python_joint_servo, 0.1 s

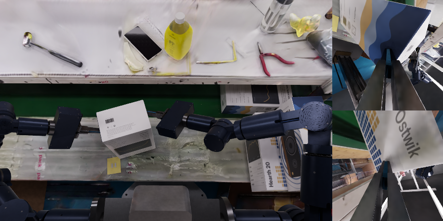R joints 16 86 138 103 147 24 -13, 401 57 372, 32 86 -40, -80 47 37, 0. L joints 30 39 -49 -102 71 -75 97, 327 259 374, 12 -78 -61, 59 -44 68, 0. Camera 74 -10 1261, 36 0 -93, 0 -100 0
right.servo_j([0.275, 1.498, 2.407, 1.793, 2.559, 0.424, -0.219])
right.gripper.move(0.000)
left.servo_j([0.515, 0.680, -0.848, -1.776, 1.247, -1.315, 1.686])
left.gripper.move(0.000)

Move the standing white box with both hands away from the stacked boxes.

right.servo_j([0.266, 1.532, 2.416, 1.772, 2.560, 0.430, -0.218])
left.servo_j([0.529, 0.652, -0.872, -1.762, 1.227, -1.331, 1.713])
